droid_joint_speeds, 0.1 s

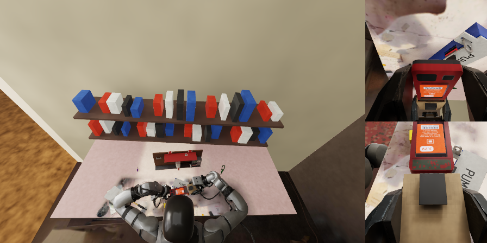R joints -63 -67 50 -9 45 17 69, 235 -56 101, -21 73 -65, 96 26 -2, 54. L joints -77 78 -44 -40 87 -73 13, 202 68 93, 13 -49 -86, 96 27 -1, 47. Camera -69 12 1021, 70 1 -72, 4 -100 3

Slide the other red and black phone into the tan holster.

[-0.01, 0.04, 0.00, -0.06, 0.00, 0.07, -0.07, 0.48, 0.00, 0.00, 0.00, 0.00, 0.00, 0.00, 0.00, 0.56]
